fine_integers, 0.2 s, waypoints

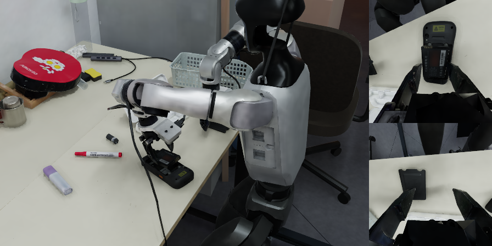R 190 -107 42, -9 2 -100, 7 100 1, 75. L 237 102 50, -32 -6 -94, 27 95 -15, 50. Camera -245 934 828, 37 -73 -58, -89 -45 0
18959,-10677,4243,-1122,-30503,-208,7539,23721,10152,5022,-4135,-27888,1517,5000

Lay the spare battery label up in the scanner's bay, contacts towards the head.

19324,-15434,3471,-1144,-30401,-72,7572,23985,10109,3923,-4179,-27969,1471,3906
